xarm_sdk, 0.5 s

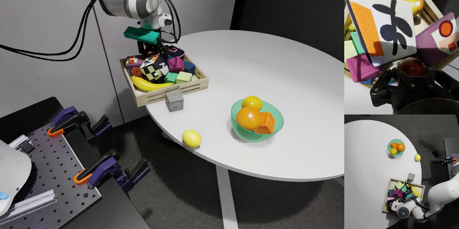R 609 237 35, -1 -1 -100, -35 94 0, 72. Camera 162 -397 498, 46 53 -71, 75 -66 1
arm.set_servo_cartesian([608.6, 236.7, 35.1, -179.7, -1.0, -159.7])
arm.set_gripper_position(685)

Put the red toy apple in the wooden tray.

arm.set_servo_cartesian([612.2, 238.2, 29.2, -179.9, 0.1, -159.8])
arm.set_gripper_position(301)
